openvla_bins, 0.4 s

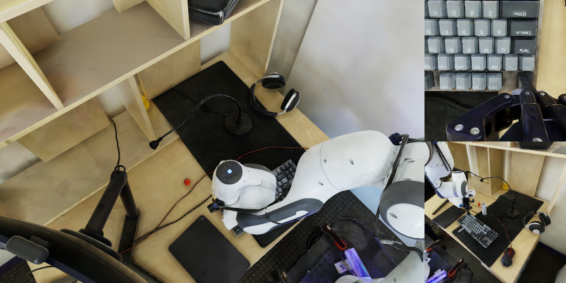R 40 237 1060, -1 46 89, -84 48 -26, 0. Camera 1101, 1 -46 -89

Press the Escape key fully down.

128 128 128 128 128 128 0
